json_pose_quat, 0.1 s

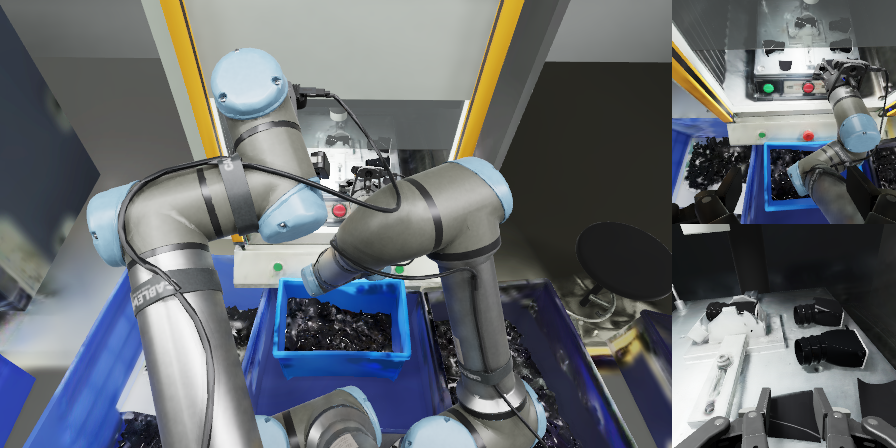R 724 -59 16, 91 -3 -41, -7 -99 -7, 40. L 381 104 345, 48 -3 -88, -3 -100 2, 87. Camera -139 20 844, 64 0 -77, 0 -100 1
{"right": {"position": [0.724, -0.059, 0.016], "rotation": [0.012, -0.838, 0.049, -0.544], "gripper": 0.040}, "left": {"position": [0.381, 0.104, 0.345], "rotation": [0.013, 0.969, -0.012, 0.248], "gripper": 0.087}}

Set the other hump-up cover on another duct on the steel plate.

{"right": {"position": [0.724, -0.059, 0.020], "gripper": 0.000}}
